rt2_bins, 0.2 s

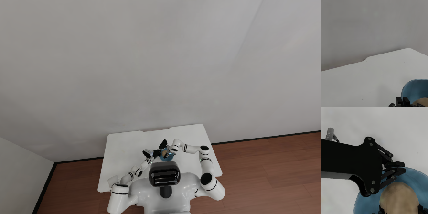R 353 -51 109, 16 20 -97, 78 -63 0, 55. L 399 6 116, 65 -63 -43, -62 -77 18, 4. Camera -88 13 1349, 65 -4 -76, -10 -99 -3

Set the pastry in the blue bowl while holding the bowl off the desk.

0 127 128 114 128 128 128 58 128 128 128 128 128 128 255
